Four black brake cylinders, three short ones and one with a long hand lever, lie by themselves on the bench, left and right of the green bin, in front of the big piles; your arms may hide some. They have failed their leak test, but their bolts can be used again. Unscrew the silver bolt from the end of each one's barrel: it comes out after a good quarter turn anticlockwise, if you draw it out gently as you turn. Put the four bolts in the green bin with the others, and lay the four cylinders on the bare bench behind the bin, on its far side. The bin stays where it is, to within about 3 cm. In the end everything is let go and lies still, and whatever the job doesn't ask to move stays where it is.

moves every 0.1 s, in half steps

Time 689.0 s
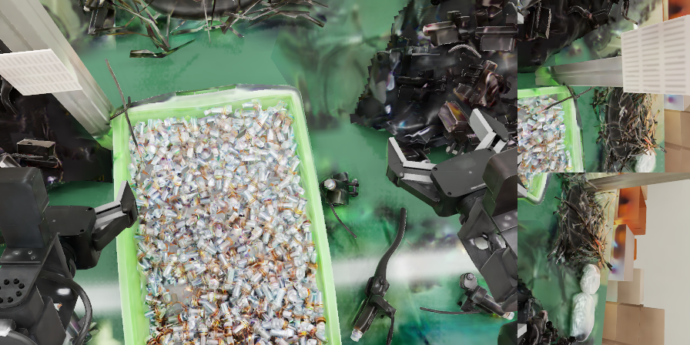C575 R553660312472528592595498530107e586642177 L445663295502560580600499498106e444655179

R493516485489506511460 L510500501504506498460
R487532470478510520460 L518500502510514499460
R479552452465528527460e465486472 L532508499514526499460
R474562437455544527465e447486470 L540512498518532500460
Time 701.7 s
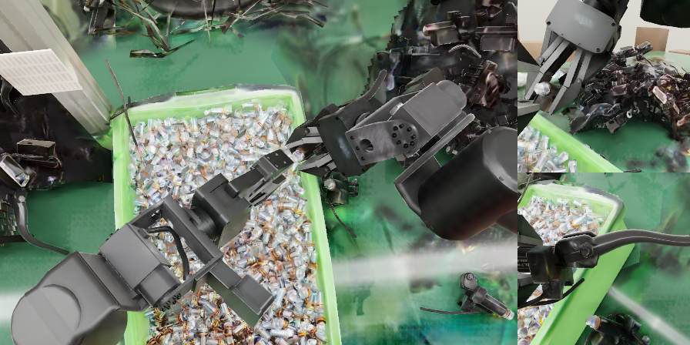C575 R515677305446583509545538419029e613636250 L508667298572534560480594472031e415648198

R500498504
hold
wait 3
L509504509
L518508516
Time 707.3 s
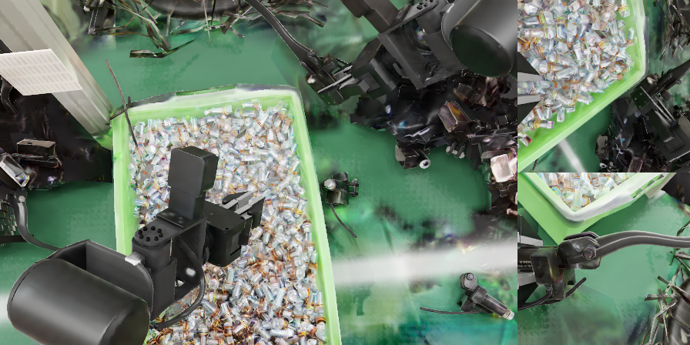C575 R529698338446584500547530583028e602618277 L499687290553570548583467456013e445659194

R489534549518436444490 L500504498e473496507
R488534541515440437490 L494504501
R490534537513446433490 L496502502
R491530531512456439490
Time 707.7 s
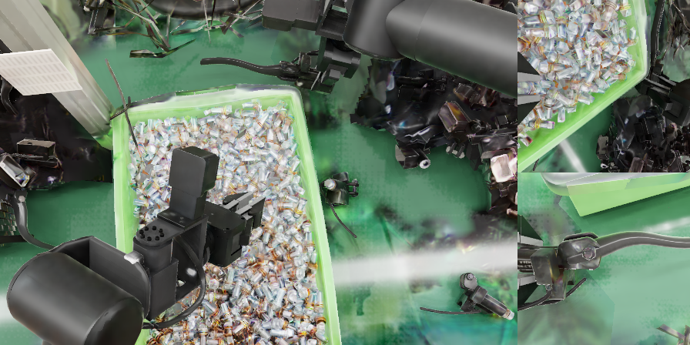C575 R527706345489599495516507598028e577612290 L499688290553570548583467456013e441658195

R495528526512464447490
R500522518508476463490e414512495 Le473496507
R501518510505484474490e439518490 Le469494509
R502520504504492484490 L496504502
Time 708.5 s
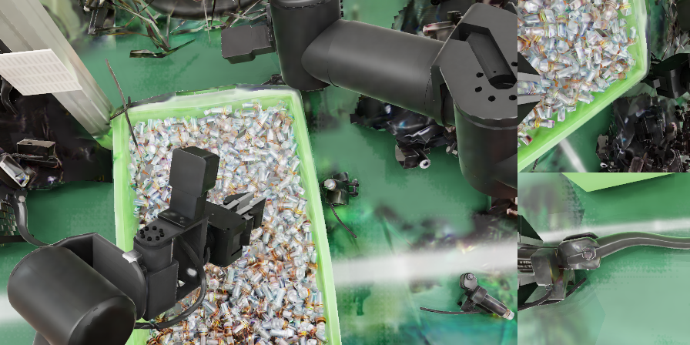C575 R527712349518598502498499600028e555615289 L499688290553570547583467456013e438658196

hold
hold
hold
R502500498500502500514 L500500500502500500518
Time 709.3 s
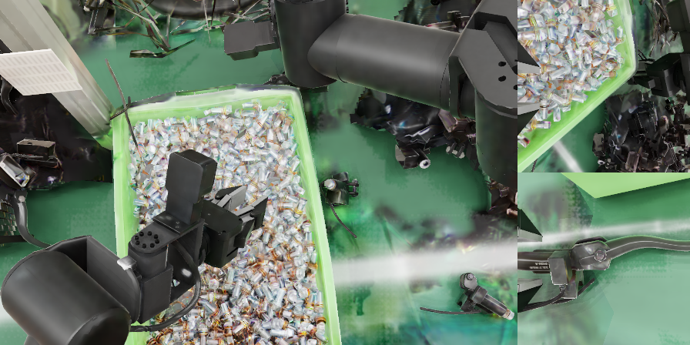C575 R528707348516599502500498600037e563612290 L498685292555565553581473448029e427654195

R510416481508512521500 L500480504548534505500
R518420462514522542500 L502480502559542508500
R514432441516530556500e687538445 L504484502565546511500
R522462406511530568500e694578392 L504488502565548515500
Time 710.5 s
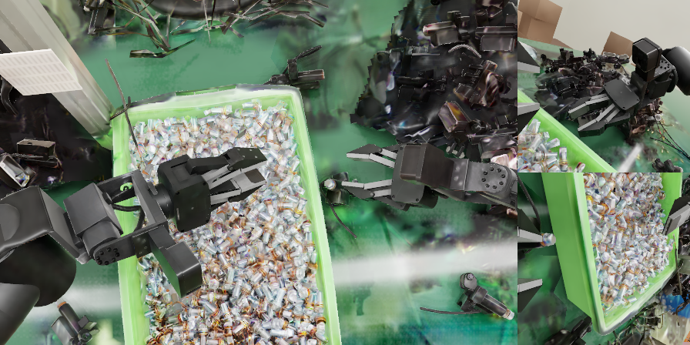C575 R535697302423558528522483596037e632616241 L501670299589526536492589455029e404639216

R520546442515496526500 L508476523567544531500
R506536464512498519500 L508480521561538529500
R498532480507500513500 L508480521554534526500
R496514496503500506500 L507486513538524520500
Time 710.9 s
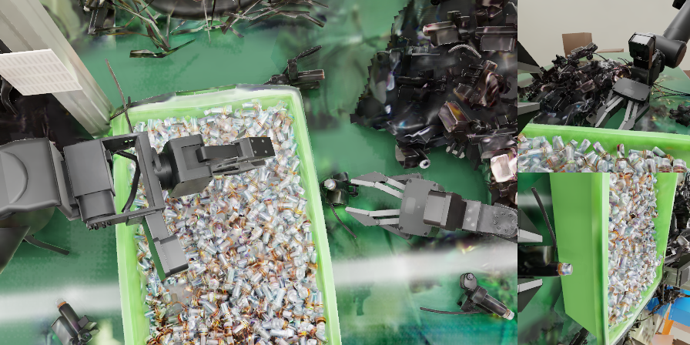C575 R536703295416545530522478595037e630622237 L503667304592532525467595499029e405636228

R500508500e495512489 L505488511527516515500
Re499506490 L504496500513510507500
L504496496504504502500
L501502494
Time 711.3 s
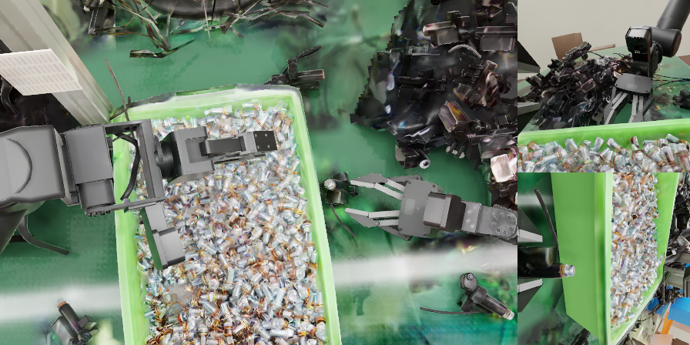C575 R536703295416545530522478595037e630623236 L503666305591534523463593509029e406635231

L501502494
L501504494
L501504494
L498504496
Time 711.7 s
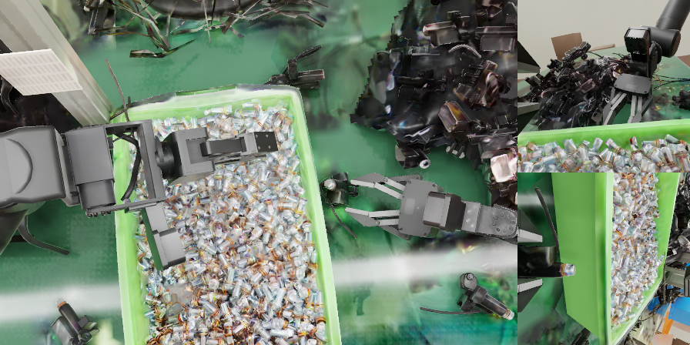C575 R537703295416545530522478595037e630623236 L503666305591534523463593509029e406635231

L498502496
hold
hold
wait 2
R500500500500500500519
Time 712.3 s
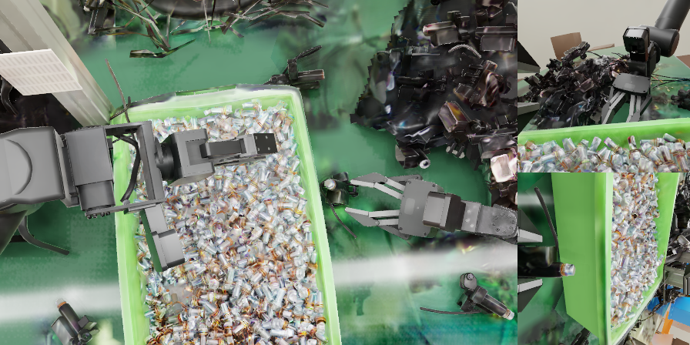C575 R536703295416545530522478595040e630624236 L503666304591534523463592509029e406635231

R500500500500500500519
R494504503502502502513
R487506505504504504500
R479512510506504505500
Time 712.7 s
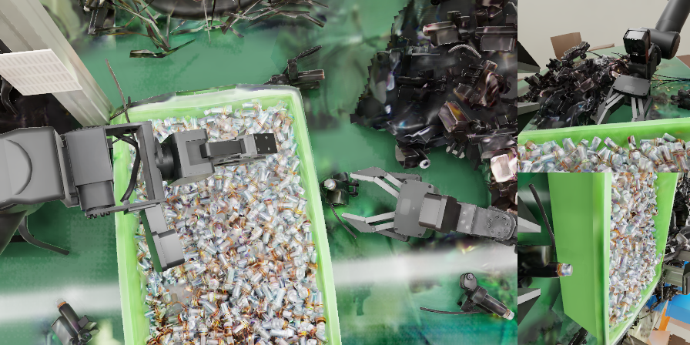C575 R534704296416543532524477594056e628626236 L503666304591534523463592509029e405635231

R472518513504504502500
R472516515
R474512513
R483508510
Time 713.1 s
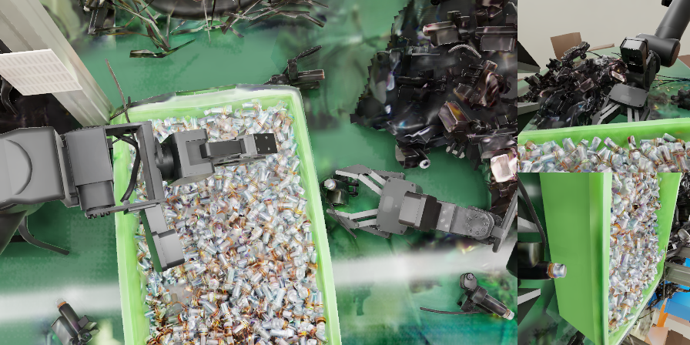C575 R529707298416542534526476594056e625630236 L503666304591534523463592509029e405635231

R487506505
R496504502
hold
hold
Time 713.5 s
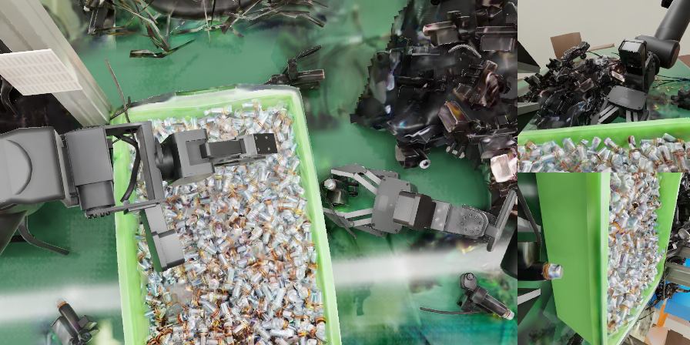C575 R528707299416542534526476594056e624631237 L503666304591534523463592509029e405635231

hold
R502502500500500500460
R502500500500500500460
R500500500500500500460
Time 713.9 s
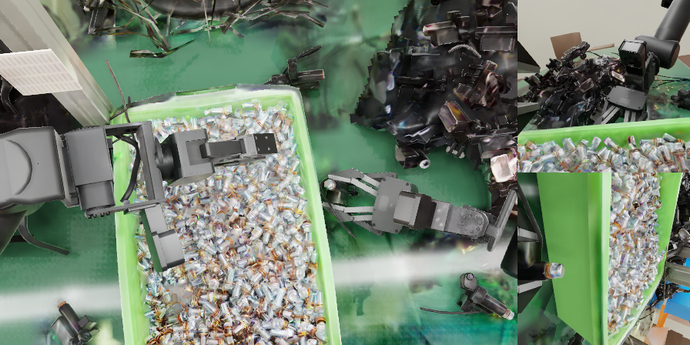C575 R528707299416542534526476594038e624631237 L503666304591534523463592509029e405635231

R500498500500500500463
R508478499501500494463
R518458498501500490463
R522434502503496472490
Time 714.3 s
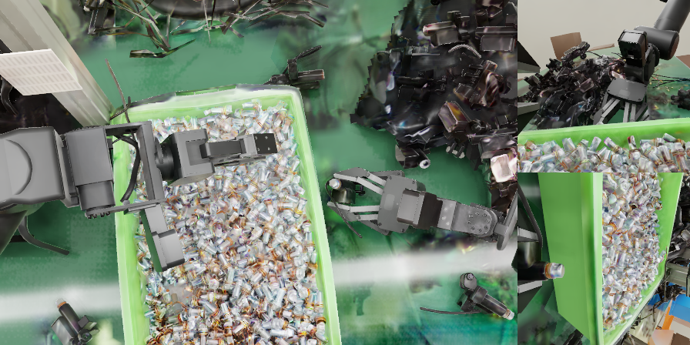C575 R531704298419549533523474594038e628625238 L503666304591534523463592509029e405635231

R522426504503492454490
R496406518503488452490
R477404524501486454490
R449400531502486458490
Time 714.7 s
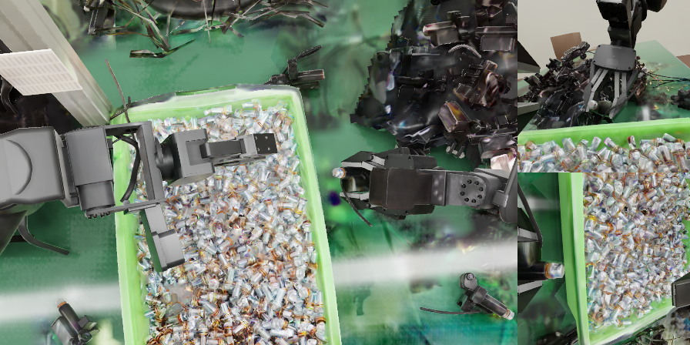C575 R532690300441576526505471596038e631615245 L503666304591534523463592509029e405635231

R430400537504488462490
R420416530506490466490
R425434524509492469490
R438454512509494475490
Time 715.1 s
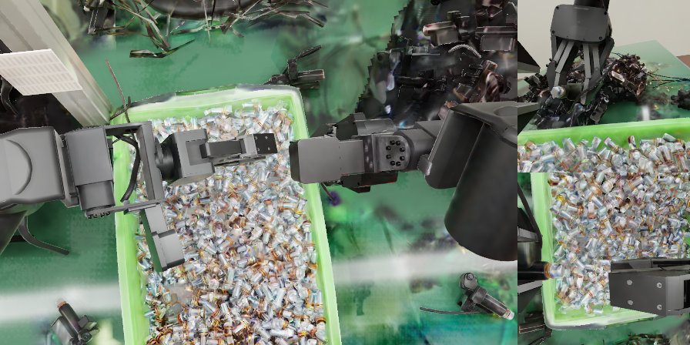C575 R520677305461588526493469595038e616623264 L503666304591534523463592509029e405635231

R451464509506494481490
R475482505503496490490
R489490507
hold
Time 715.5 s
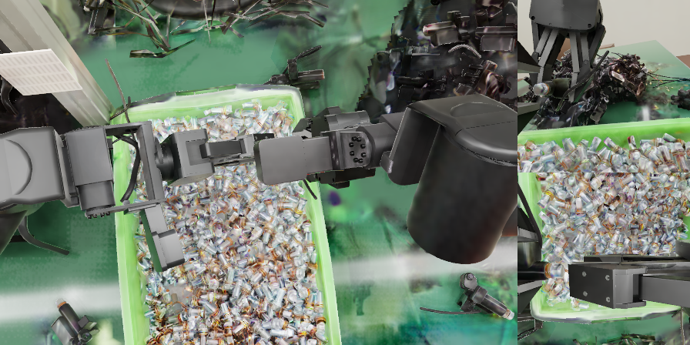C575 R516674305466590526489468594038e607622273 L503666304591534523463592509029e405635231

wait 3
L510504501
L518510500
L524512501
L524512502
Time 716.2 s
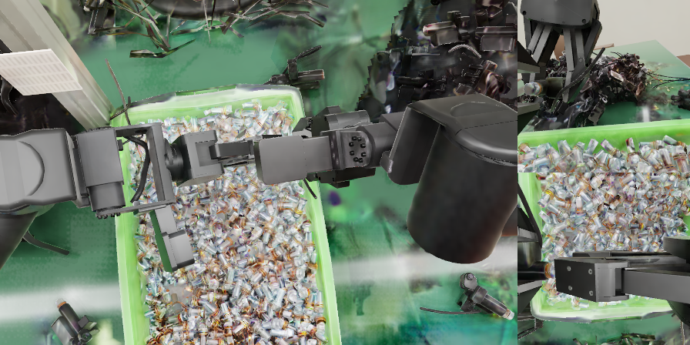C575 R516674306466590527489468594038e607622273 L506667304591534523463592509029e407636232

L520508504
L514506503
L506504503
hold
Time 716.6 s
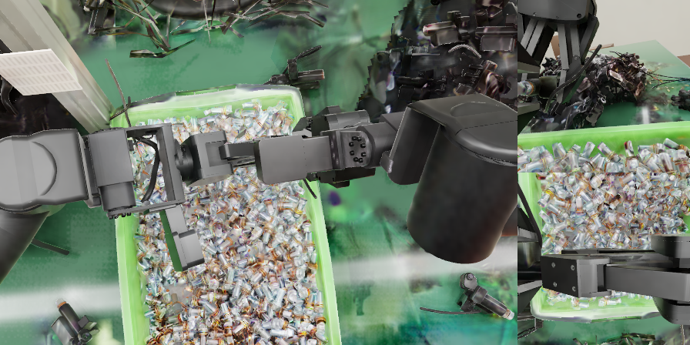C575 R516674306466590527489468594038e607622273 L509668304591534522463593509029e409637232

hold
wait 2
L500500502500500500471
L500500502498500500471
L500498502498500500481
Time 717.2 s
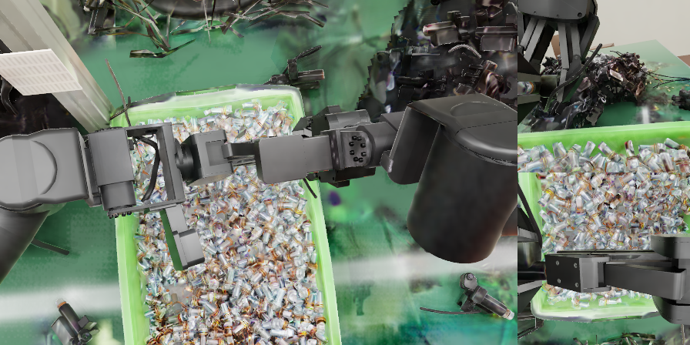C575 R516674306466590527489468594038e607622273 L509668304591534522463593508013e409637232

L500498500498500500488
L500498500483494494488
L500500500465488490488
L500502500439478484490
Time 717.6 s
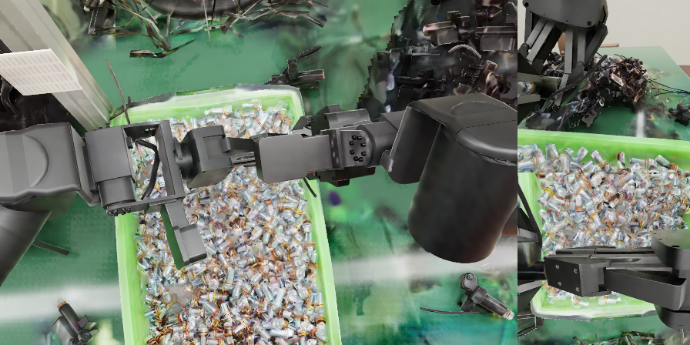C575 R516673306466590527489468594038e607622273 L509668305591534522468594488013e409638232

L500502500420470480490
L500504498408466478490
L498504496406464478490
R498502496 L496504496406464478490
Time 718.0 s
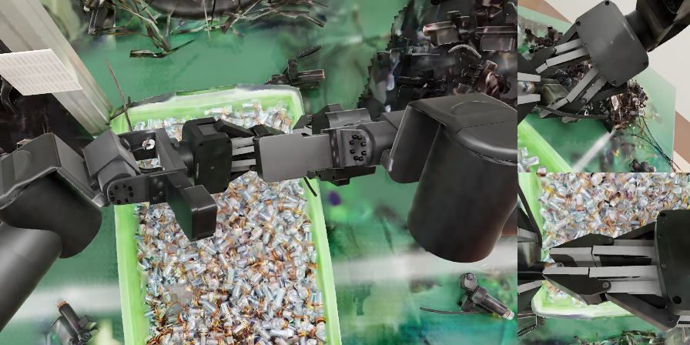C575 R516674306466590527489467594038e607622273 L509667305592534522489574434013e410641227

R498502496 L494506495404464478490
L494504495406466478490
L492504495408466478490
L492504495419470482490e514516481
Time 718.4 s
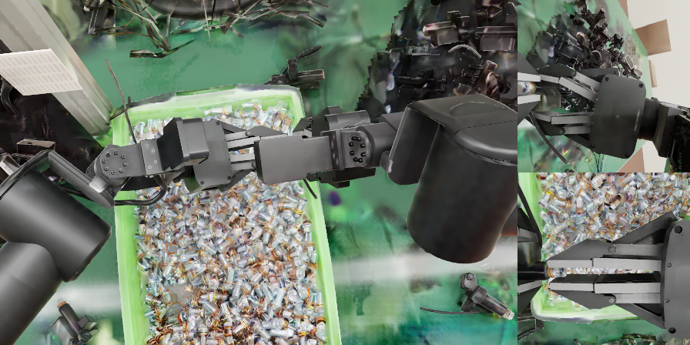C575 R516674305466590526489468594038e607622273 L508667305592533522521507402013e410643221

L492502495431474485490e520518486
R500496504 L488500495453482489490
R500496504 L485498494470490495490
R502498504 L479496494486496499490
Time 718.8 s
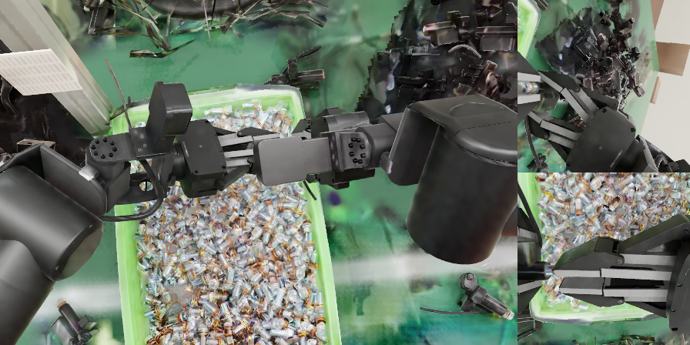C575 R516674305466590526489469594038e607622273 L506667304591534522531477408013e412645220

R502498504 L473494493
R502500504 L473496491
L477492492
L488492495
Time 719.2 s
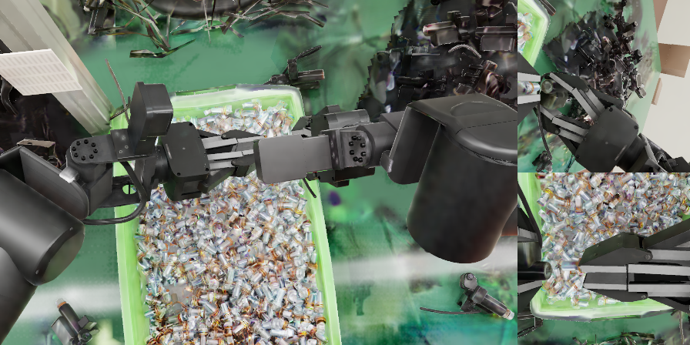C575 R516674306466590527489468594038e607622273 L501666303591535522532476408013e409643218

L496496498
L500498496
L500498496
L500498496
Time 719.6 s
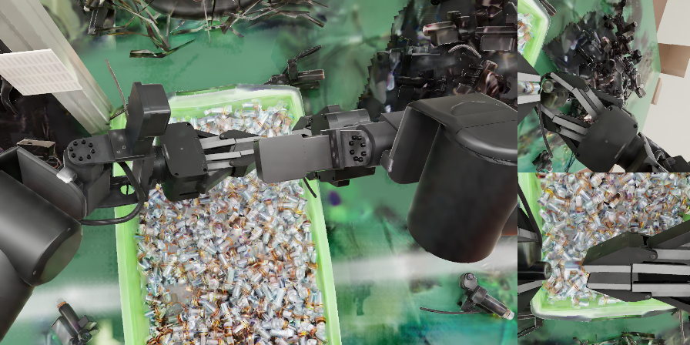C575 R516674306466590527489468594038e607622273 L501666303591535522531476408013e409642217

hold
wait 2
R496500520498502500490 L496508496498500504490
R491498543496506500490 L495518491497500510490
R484496581499504494490 L491530487496500518490
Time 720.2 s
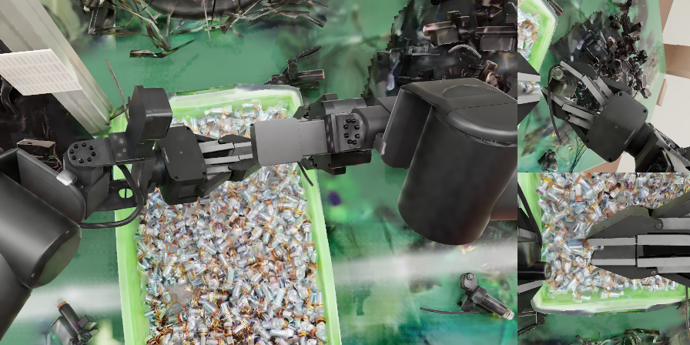C575 R515674312468591526491470595038e604620275 L500668302590539521533475409013e408642217

R477496606499502488490 L490536485496502524490
R477504626499506486490 L486540484493502527490
R476512634497510488490 L484542482493500529490
R478528632493518493490 L484542482495500530490
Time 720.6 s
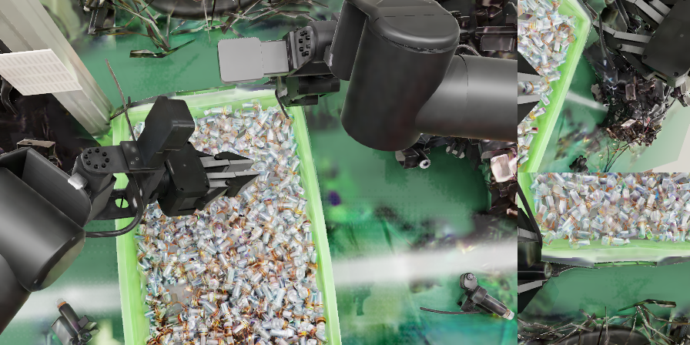C575 R510677336476594525493473596038e591615285 L497677298580557519537477410013e406640219

R478538630490524499490 L486542480495502528490
R478562614488522501490 L488538483495502526490
R475576604490520499490 L487534487495500526490
R478596572495506489490 L493526493498500520490
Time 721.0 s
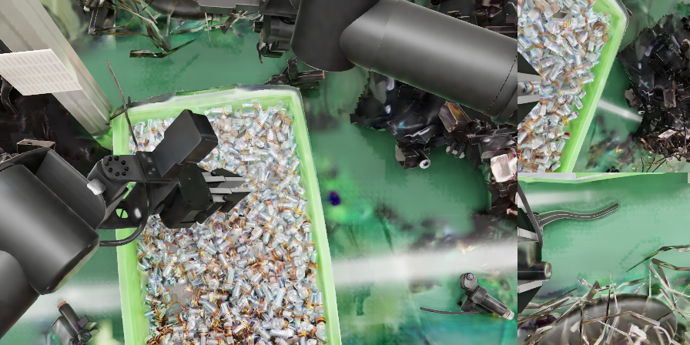C575 R506688357479595522505479598038e573615289 L494685294569570516541480411013e406639222

R481608544502490480490 L498516496501502512490
R488594515504484478490 L500514498499500508490
R494574497506482481490 L500514500
R498548496503488488490 L502506502
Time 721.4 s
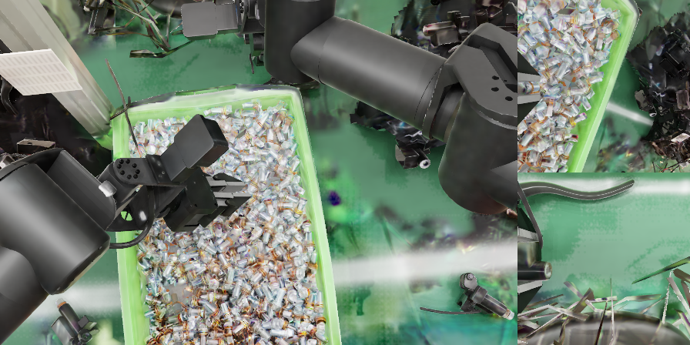C575 R502707362490597524492475597038e553619286 L494688293565574515541482411013e407639224

R499534494501494492490 L500504502
R500514498
R498506496
R498500498
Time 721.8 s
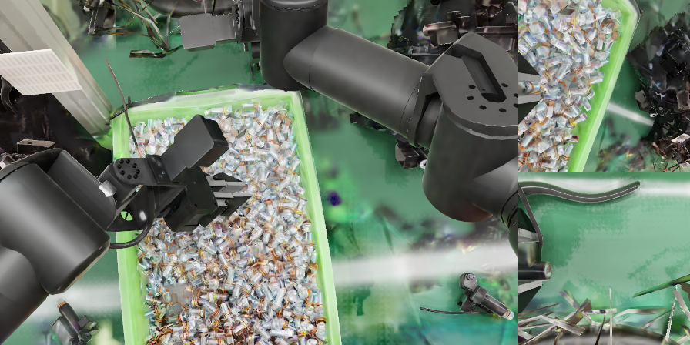C575 R502710362492597524489475596038e550619285 L494688293565574515541482411013e407639224

hold
hold
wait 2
R500500500500500500514 L500498502500500500518
R500500500500500500511 L500498502502500500518
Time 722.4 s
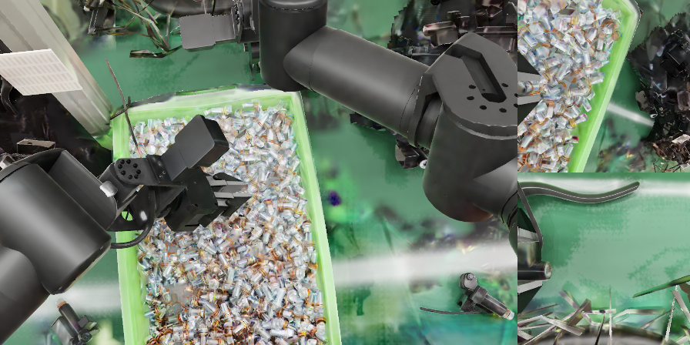C575 R502710362492597524489475596043e551619285 L494688294565574516542482411019e407639223

R506482499500500502509 L498492500504500496516
R511466495 L496486498505500490505
R528438487499508512500 L494486497509500487500
R537420476498514520500 L496486498514500483500
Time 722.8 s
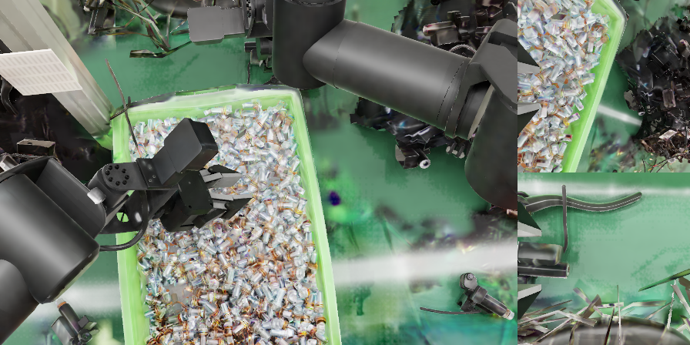C575 R507702360489596524494475597048e564619287 L494685294571568520540485410029e404638219

R566414461499524528500 L498488496518502480500
R576418442498528536500 L499488494520502478500
R590438423498532538500 L497492494524504478500
R590452413498532536500 L499492494526504479500
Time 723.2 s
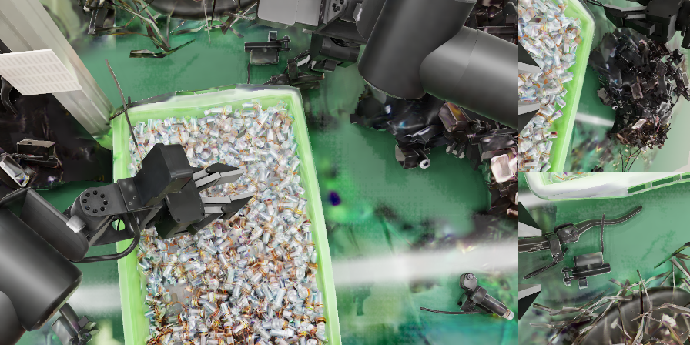C575 R523686348472592528521477595048e595621279 L495680295581551529536496407029e402637210

R587476397495530530500 L501494494532506481500
R588488393496528524500 L503494494536508484500
R582502386494524515500 L505494494541512490500
R583510384495522512500 L509494495545512495500
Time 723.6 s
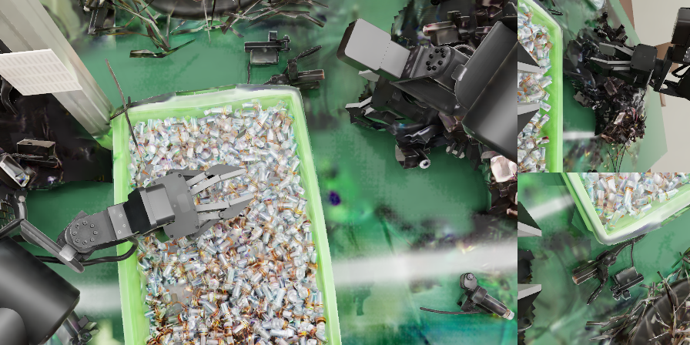C575 R540684327464588533542483589048e616627257 L496677294588533535530521407029e403638205

R577518379493516507500 L512492497548512503500
R577524379492514501500 L514494499549510509500
R573526377490510497500 L518490502549510515500
R571526377490508495500 L518490504548508519500
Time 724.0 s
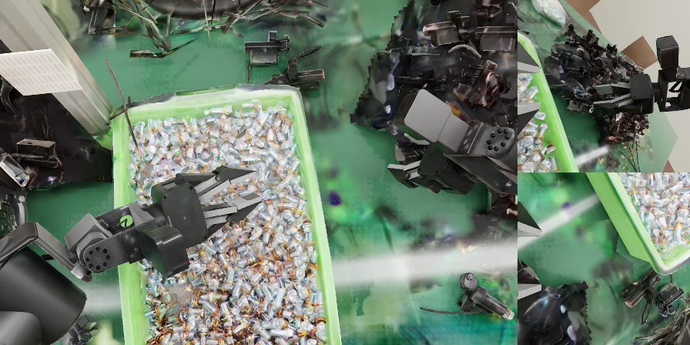C575 R555688304467589532550487586048e629624234 L499676294588527539519555419029e405640205

R575526377489506493500e549444393 L520486504548506521500
R576526373487506493500e541434394 L524484504548504523500
R576524373485504492500 L527482507548500525500e511510491
R578524371485502492500 L529482507545496527500e514512485
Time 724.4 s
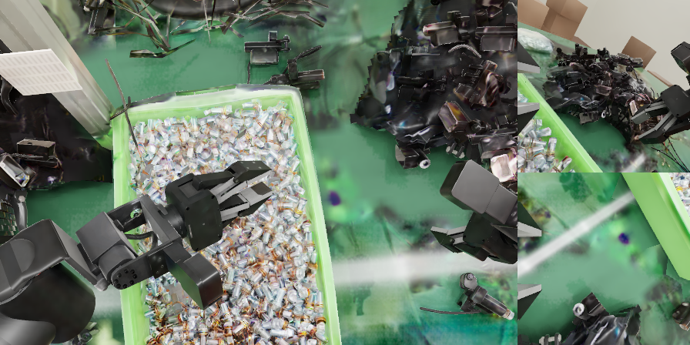C575 R568691284471592528552490585048e637612217 L502674296584528546506580440029e406641206

R582522372485502490500 L532480505537492526500
R584522366481502492500 L532480505531490527500
R579518378481502494500 L530484503522490522500
R575516395485502494500 L524486501514490518500
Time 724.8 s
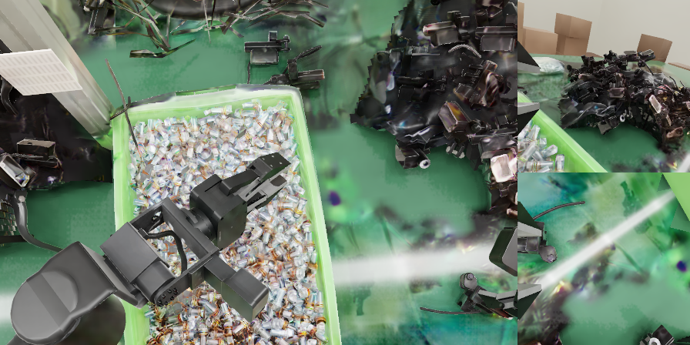C575 R585695259476595518552496586048e637595195 L508671298573532560491592461029e410644203

R554516427488502497500 L516492500509492513500
R537520450490504499500 L514492497505494509500
R518512478 L506496497502496504500
R509504491 L504498496
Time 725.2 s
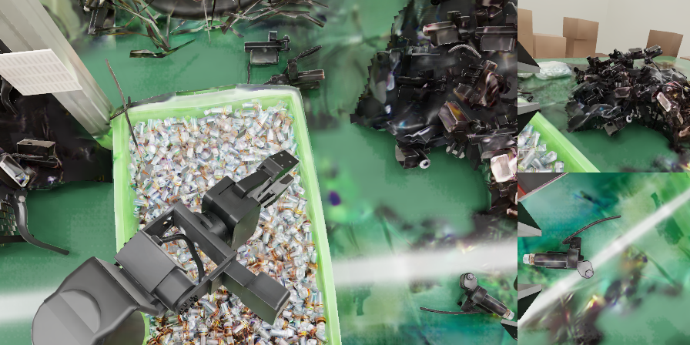C575 R591697251477596514553500585048e636589189 L510670298569534564487593464029e412646202

hold
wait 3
R498512500
R494524501
R489540507
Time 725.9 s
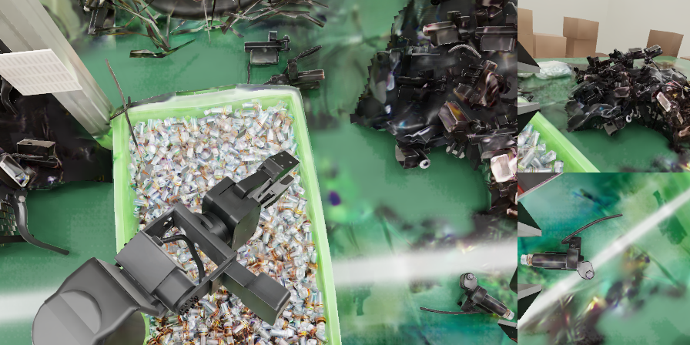C575 R591700251478596514553500585048e636590190 L510670298569534564488593464029e412646202

R487550509
R487552509
R485548508
R489538509
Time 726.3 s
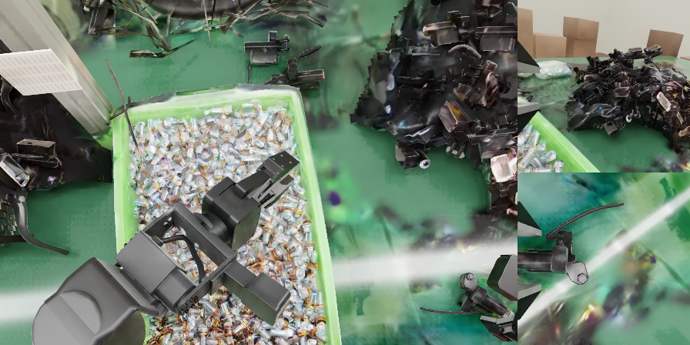C575 R588710253477596514553500585048e638598198 L510670298569534564488593464029e412646201

R491530507
R493520505
R494514503
R498508504
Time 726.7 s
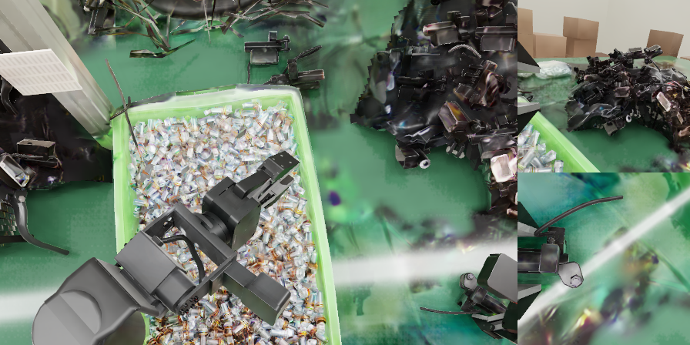C575 R587714253477596514553500585048e638601201 L510670298569534564488593464029e412646201

R498504502
hold
hold
hold
hold
